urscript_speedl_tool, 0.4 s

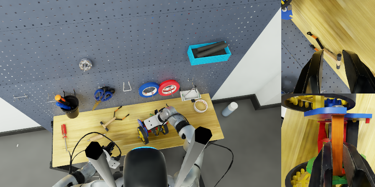R 68 1020 305, -43 90 -8, -45 -14 88, 13. L -140 1037 204, 32 71 63, -57 67 -47, 26. Camera 1128, 1 90 43, 100 -1 0

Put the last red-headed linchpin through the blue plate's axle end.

speedl(in_tool([0.000, 0.000, 0.000, 0.00, 0.00, 0.00]), a=5) # right
rq_move(255) # right
speedl(in_tool([-0.066, 0.093, -0.011, -0.70, -0.11, 0.04]), a=5) # left
rq_move(174) # left
